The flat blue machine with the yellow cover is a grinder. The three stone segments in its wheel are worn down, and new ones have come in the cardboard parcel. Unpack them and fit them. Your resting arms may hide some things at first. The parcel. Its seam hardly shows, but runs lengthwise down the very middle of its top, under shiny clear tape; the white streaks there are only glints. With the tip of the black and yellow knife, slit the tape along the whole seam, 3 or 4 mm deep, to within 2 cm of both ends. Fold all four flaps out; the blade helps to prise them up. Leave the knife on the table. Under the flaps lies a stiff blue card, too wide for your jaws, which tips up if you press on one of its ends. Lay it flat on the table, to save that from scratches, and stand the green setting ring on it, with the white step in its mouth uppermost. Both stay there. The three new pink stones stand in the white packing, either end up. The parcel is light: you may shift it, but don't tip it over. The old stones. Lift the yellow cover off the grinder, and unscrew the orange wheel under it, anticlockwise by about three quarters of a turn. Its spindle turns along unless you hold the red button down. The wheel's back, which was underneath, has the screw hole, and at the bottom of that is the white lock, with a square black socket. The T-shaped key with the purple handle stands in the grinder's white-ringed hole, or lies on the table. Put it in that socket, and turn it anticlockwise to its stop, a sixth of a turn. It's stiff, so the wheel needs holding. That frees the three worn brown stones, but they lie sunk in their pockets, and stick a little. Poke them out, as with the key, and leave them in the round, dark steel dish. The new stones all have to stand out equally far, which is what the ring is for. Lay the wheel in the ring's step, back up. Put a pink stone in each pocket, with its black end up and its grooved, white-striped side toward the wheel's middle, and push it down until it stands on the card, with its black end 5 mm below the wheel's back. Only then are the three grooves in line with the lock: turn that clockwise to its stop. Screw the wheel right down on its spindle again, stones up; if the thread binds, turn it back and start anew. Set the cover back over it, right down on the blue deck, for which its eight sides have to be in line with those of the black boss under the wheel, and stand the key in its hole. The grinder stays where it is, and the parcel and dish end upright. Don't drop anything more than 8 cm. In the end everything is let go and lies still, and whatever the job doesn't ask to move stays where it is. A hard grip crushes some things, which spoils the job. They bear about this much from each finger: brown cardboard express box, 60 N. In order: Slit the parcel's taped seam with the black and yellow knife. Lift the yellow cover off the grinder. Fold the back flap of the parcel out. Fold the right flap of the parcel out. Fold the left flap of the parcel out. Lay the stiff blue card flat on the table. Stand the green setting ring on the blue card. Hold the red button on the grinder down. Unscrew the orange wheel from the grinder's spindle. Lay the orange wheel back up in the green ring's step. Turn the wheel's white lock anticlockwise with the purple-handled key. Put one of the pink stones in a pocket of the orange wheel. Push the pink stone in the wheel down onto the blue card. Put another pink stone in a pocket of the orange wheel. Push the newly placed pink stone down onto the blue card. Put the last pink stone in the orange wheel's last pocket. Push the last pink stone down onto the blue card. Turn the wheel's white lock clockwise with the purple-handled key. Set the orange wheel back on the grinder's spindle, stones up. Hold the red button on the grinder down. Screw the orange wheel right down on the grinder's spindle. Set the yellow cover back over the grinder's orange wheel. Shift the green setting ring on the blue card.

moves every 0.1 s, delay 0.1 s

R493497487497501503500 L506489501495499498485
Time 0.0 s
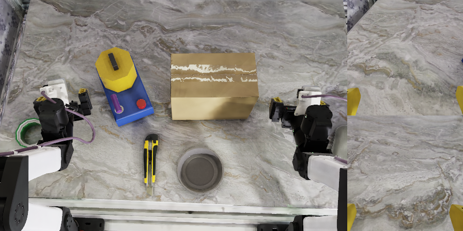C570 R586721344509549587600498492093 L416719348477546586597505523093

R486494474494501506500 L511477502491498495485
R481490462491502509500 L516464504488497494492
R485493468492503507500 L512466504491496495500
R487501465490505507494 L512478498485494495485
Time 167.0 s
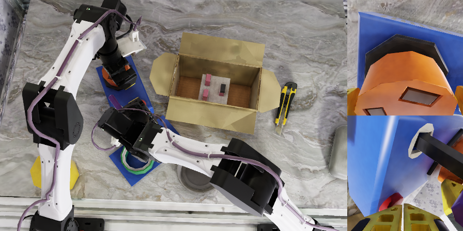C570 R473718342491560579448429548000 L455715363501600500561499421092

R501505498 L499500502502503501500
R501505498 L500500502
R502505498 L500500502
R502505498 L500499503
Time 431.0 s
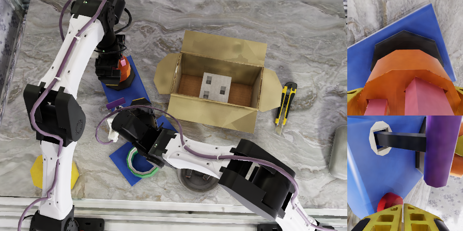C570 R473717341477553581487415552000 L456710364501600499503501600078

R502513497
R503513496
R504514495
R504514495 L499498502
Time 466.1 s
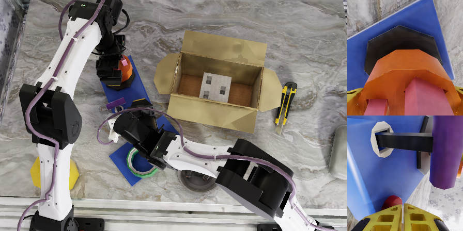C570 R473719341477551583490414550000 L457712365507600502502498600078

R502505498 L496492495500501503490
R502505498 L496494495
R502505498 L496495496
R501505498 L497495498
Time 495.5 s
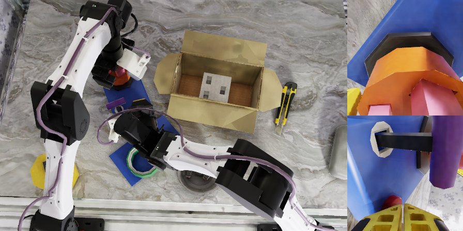C570 R473719341476550583490414550000 L454716365492600499463496407091

R501508498498499497500 L505493496500500494500
R501508498498499497500 L505493496500500492500
R502508498498499497500 L504493496501476493500
R502508498498499497500 L504490499503453494500
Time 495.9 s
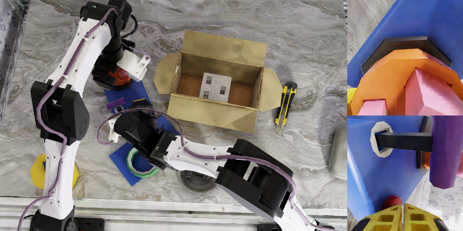C570 R473719341476550583490414550000 L455717364494600497463494407091

R501508498498499497500 L504487502505433496500
R501508498498499497500 L504486502505422497500
R501508498498499497500 L504486501505417498500
R502508498498499497500 L503486502505414498500
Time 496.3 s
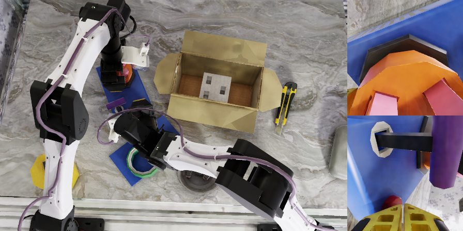C570 R473719341476550583490414550000 L455718364495600496518496402091

R502508498498499497500 L503486502505413498500
R502508498498499497500 L503486502505412498500
R501508498498499497500 L503486502505411498500
R501508498498499497500 L503486502505411498500
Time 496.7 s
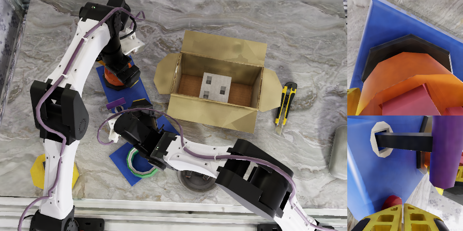C570 R473719341476550583490414550000 L455718363495600495583501444091

R501508498498499497500 L503486502505411498500
R502508498498499497500 L502486502505411499500
R502508498498499497500 L502486502505411499500
R501508498498499497500 L501486503505411499500
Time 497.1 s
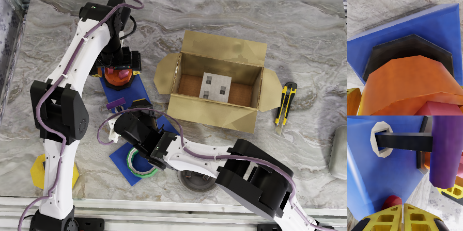C570 R473719341476550583490414550000 L455718363496600495598505522091

R501508498498499497500 L501486503505435498500
R501508498498499497500 L501486503505458498500
R502508498498499497500 L501485503505477498500
R502508498498499497500 L501484503505486498500
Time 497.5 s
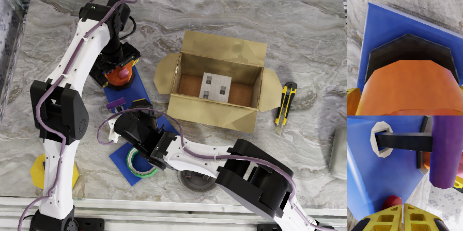C570 R473719341476550583490414550000 L456718363497600494570506571091

R502508498498499497500 L501484503505491498500
R501508498498499497500 L501484503505494498500
R501508498498499497500 L501484503505496498500
R501508498498499497500 L500485503504498498500
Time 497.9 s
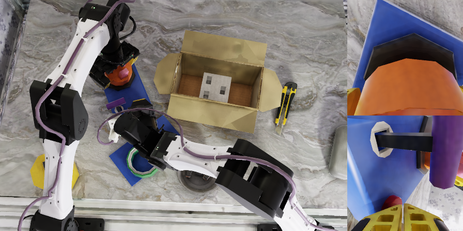C570 R473719341476550583490414550000 L456717363498600495564505577091

R502508498498499497500 L500491502503500499500
R502508498498499497500 L500498501
R502508498498499497500 L500502501
R501508498498499497500 L500503500
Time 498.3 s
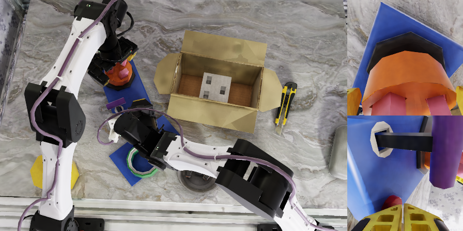C570 R473719341476550583490414550000 L456713364500600499562501578091

R501508498498499497500 L500503500
R501508498498499497500 L500503500
R502508498498499497500 L500503500
R502508498498499497500 L500503500
R502508498498499497500 L500502500
R501508498498499497500 L500502500
R501508498498499497500 L500502500
R501508498498499497500 L500502500499477500500
R501508498498499497500 L500502500499453500500
